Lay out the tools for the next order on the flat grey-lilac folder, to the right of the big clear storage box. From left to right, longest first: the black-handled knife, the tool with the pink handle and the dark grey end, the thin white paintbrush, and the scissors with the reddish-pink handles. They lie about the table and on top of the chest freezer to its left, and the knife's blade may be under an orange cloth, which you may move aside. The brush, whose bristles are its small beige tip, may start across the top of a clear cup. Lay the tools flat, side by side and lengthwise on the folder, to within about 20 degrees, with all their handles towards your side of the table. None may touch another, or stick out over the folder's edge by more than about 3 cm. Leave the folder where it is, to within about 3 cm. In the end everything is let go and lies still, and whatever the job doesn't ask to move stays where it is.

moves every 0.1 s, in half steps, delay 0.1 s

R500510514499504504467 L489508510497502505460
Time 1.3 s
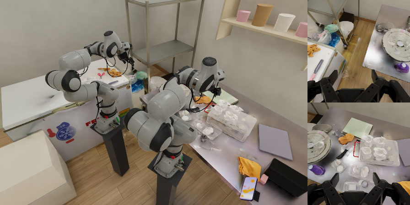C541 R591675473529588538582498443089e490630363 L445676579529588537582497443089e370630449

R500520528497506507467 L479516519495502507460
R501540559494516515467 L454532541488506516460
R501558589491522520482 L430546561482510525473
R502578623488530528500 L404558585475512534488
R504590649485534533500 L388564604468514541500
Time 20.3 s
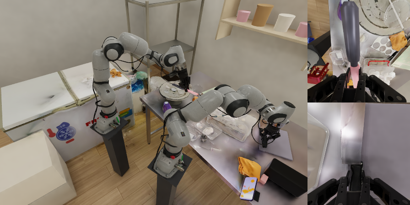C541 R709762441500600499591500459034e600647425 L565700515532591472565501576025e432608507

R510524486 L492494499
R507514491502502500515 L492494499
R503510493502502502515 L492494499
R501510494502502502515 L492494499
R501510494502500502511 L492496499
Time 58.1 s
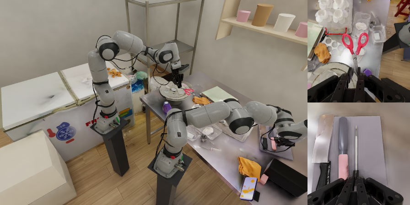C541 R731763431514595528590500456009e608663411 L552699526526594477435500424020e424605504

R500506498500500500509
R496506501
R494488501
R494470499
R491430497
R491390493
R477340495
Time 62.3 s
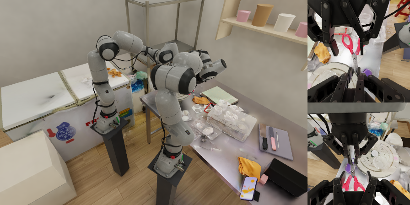C541 R559695522449577539563503577060e517604411 L552699526526594477435500424019e424605504

R472532502
R480522499
R483516496
R483512496
R483512494
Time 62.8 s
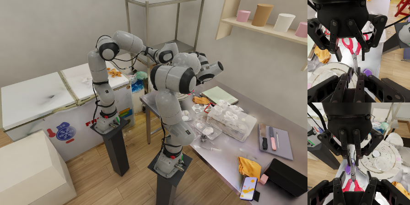C541 R558697523449576540563502577060e517604412 L552699526526594477435500424019e424605504

R483512494
R483512494
R483512494
R483512494
R485512494
R489508494
R493500495
R497496496
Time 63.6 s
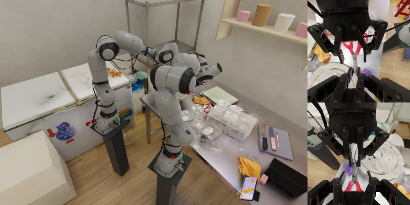C541 R556699522448576540562502578060e517604412 L552699526526594477435500424019e424605504

R497494496
R497494496
R497494496
R497494496
R497494496
R497494496
R497494496
R497496496
R497498496
R497500496
R499502496
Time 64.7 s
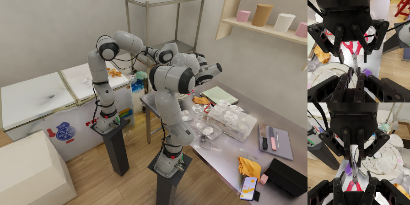C541 R556698522449576540562501578060e516604411 L552699526526594477435500424019e424605504

hold
hold
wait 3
R502500500500502500460
R502498500500502500460
R502498500500502500460
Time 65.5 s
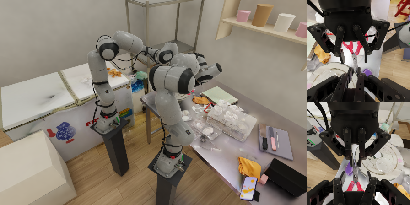C541 R556699522449576540563501578045e516604411 L552699526526594477435500424019e424605504

R500498498498500500460
R500498498498500500471
R500500498498500500481
R502500500498500500482
R502500500498500500482
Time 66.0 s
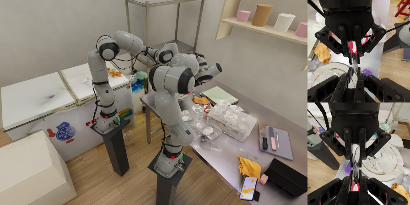C541 R555699522449576540563501578018e516604411 L552699527526594477435500424020e424605504

R502500500498500500483 L498500498500500500540
L498500498500500500540
L498500498500500500540
L498500498500500500540
L494484501500500500540
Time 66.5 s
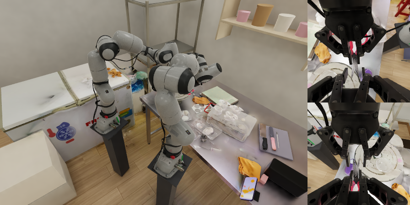C541 R555699522449576540563501578018e516604411 L552699527526594477435500424060e424605504

L491470505500500500535
R517502493498504498490 L478438515500500500523
R534502487496506499490 L463408524500500502510
R573506473493514495490 L430388545
R607510458491520493490 L404380563
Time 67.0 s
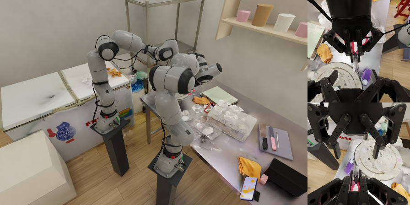C541 R560699521452577542566500575018e516604411 L549688531526594477435499424089e420604503

R643516444487526492490 L376398579
R664518435487530492490 L360420588
R674522433487532492490 L365444581
R678524435487532494490 L371464570
R679526439487532496490 L396480548
